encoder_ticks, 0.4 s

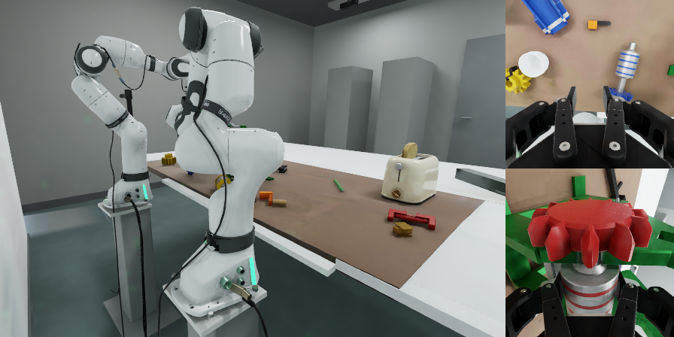R joints 49 13 23 -120 -69 108 29, 355 65 131, 80 -23 -56, 58 3 82, 57. L joints -13 -40 7 -140 4 99 -9, 341 414 272, 0 0 -100, 8 -100 -1, 37. Camera -346 -914 327, 62 75 -22, 77 -64 0
2606,2201,2312,687,1260,3276,2379,57,1902,1587,2122,460,2096,3179,1948,37

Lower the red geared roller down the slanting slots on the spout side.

2607,2198,2311,683,1259,3277,2380,72,1902,1587,2122,460,2096,3179,1948,38
